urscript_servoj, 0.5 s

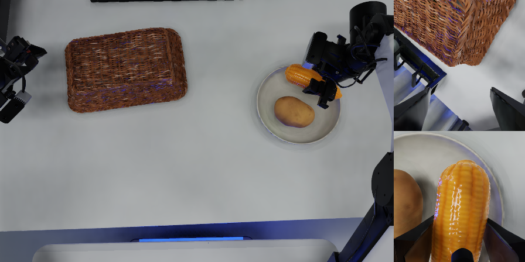R joints -5 121 98 -63 -19 -72, 424 -289 53, 7 32 -95, 92 -39 -6, 43. L joints 9 98 74 -28 25 150, 449 299 139, 59 -32 -74, -32 75 -58, 62. Camera 130 -33 788, 24 0 -97, -2 -100 -1
servoj([-0.0953, 2.1164, 1.7136, -1.1046, -0.3334, -1.2606]) # right
rq_move(131) # right
servoj([0.1619, 1.7097, 1.2851, -0.4954, 0.4338, 2.6190]) # left
rq_move(78) # left

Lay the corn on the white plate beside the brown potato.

servoj([-0.0927, 2.1274, 1.6491, -1.0176, -0.3647, -1.2603]) # right
rq_move(254) # right
rq_move(81) # left
